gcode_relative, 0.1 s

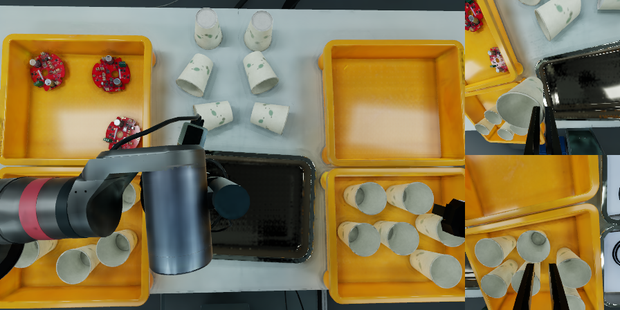R 212 -454 132, 18 7 -98, -20 -97 -11, 19. L 280 95 163, 6 16 -99, -28 -94 -17, 4. Camera 293 8 691, 7 -3 -100, -1 -100 3

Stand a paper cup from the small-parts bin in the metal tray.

T1 G91 G1 X0.0 Y0.0 Z0.0 A0.0 B0.0 C0.0 S18.4
T2 G91 G1 X1.0 Y-11.2 Z-8.8 A-0.2 B0.2 C-0.6 S2.0
